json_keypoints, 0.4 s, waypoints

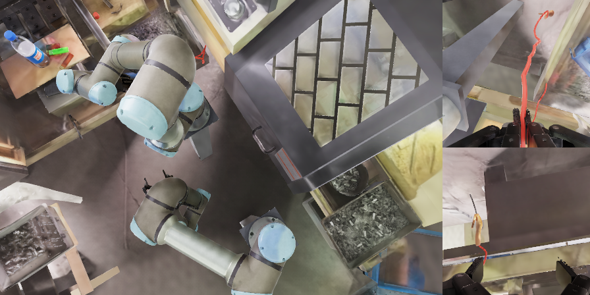R -281 200 22, 5 93 -37, -98 11 16, 88. L -114 468 396, 61 -8 -79, -17 96 -22, 6. Camera -91 -95 1730, 9 14 -99, 85 -53 0
{"right": {"points": [-286.7, 88.7, 65.7, -228.4, 194.1, 13.0, -333.9, 206.4, 30.6]}, "left": {"points": [-186.3, 477.1, 491.2, -115.8, 480.3, 393.2, -111.4, 455.5, 399.0]}}

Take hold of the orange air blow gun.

{"right": {"points": [-222.4, 180.2, 53.7, -150.2, 288.6, 35.8, -255.9, 307.0, 44.4]}, "left": {"points": [-213.3, 468.4, 601.9, -140.4, 468.5, 506.0, -136.4, 449.5, 511.1]}}
